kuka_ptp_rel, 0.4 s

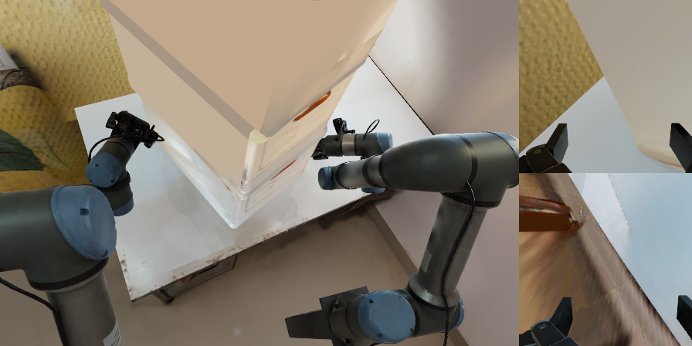R joints -95 -127 -120 11 141 34, 587 -369 72, 42 73 -53, -18 -51 -84, 88. L joints -94 -130 -109 31 78 30, 736 150 130, 84 -26 -47, -46 -81 -37, 88. Camera 64 33 1002, 42 -23 -88, -24 -96 14

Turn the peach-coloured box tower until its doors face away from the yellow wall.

R: PTP_REL {A1 -0.26, A2 0.93, A3 -1.29, A4 -0.70, A5 0.39, A6 -1.54}
L: PTP_REL {A1 -0.01, A2 -0.81, A3 2.72, A4 -2.13, A5 -2.09, A6 1.03}
